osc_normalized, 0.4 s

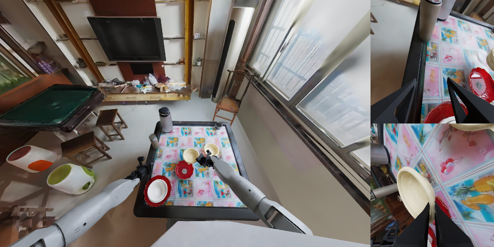R 522 -47 100, 39 47 -79, -50 -62 -61, 10. L 465 359 133, 71 -17 -69, 1 -97 25, 66. Base. Camera 156 60 1010, 66 0 -75, 0 -100 0

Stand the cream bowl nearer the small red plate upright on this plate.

[-0.177, 0.154, 0.017, 0.008, -0.001, 0.088, 1.00, 0.274, 0.024, 0.023, 0.154, -0.283, 0.075, -0.73, 0.000, 0.000, 0.000]
